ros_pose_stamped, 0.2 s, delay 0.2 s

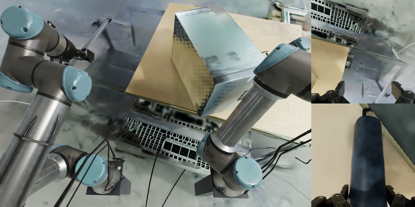R 635 -552 71, 24 29 -93, 47 80 37, 70. L 384 366 417, 48 1 -88, 0 100 1, 88. Camera -119 48 933, 51 1 -86, 2 -100 0
right_pose: {position: {x: 0.6350, y: -0.5520, z: 0.0706}, orientation: {x: 0.266, y: 0.945, z: 0.174, w: 0.078}}
right_gripper: {position: 0.0696}
left_pose: {position: {x: 0.3840, y: 0.3658, z: 0.4174}, orientation: {x: 0.002, y: 0.968, z: 0.003, w: 0.250}}
left_gripper: {position: 0.0876}

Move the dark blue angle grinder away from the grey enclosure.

right_pose: {position: {x: 0.6462, y: -0.5566, z: 0.0792}, orientation: {x: 0.265, y: 0.945, z: 0.176, w: 0.082}}
right_gripper: {position: 0.0322}
